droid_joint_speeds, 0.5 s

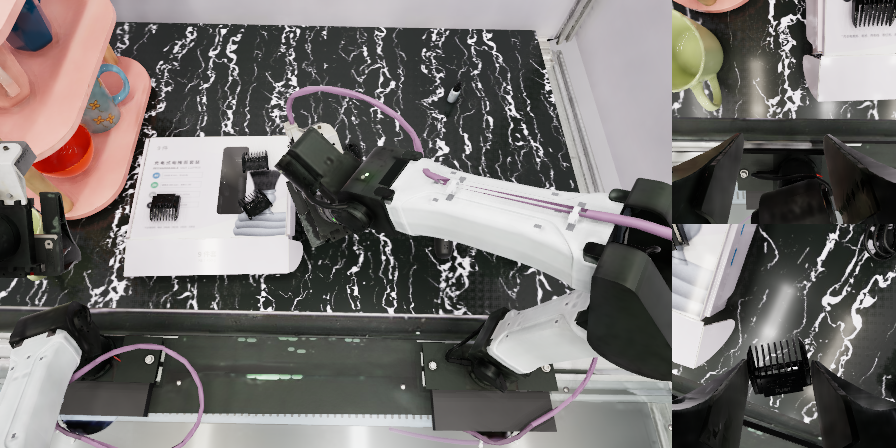R joints 56 84 57 -36 16 25, 204 -59 114, 48 21 -85, 45 -89 3, 48. L joints 22 32 48 -73 11 18, 119 329 176, 57 1 -82, 1 -100 0, 64. Camera -103 -67 724, 45 0 -90, 2 -100 1

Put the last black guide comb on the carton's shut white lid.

[0.08, 0.46, 0.61, -0.11, -0.11, -0.18, 0.94, 0.00, 0.00, 0.00, 0.00, 0.00, 0.00, 0.25]
